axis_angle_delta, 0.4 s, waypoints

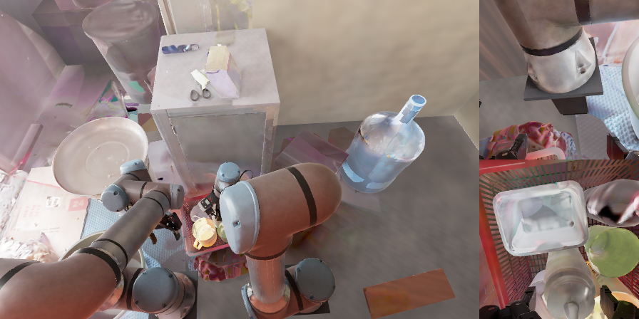R 330 76 166, -2 24 -97, -100 -7 1, 74. L 178 251 264, -57 -22 -79, -3 97 -25, 88. Camera -101 -24 1202, 55 -1 -83, -5 -100 -2

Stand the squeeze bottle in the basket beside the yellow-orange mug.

right position: 0.0 0.0 7.0; rotation: -0.12 0.06 -0.99 0.2; gripper: 7.4
left position: 0.0 0.0 -0.1; rotation: -0.73 -0.52 0.44 0.2
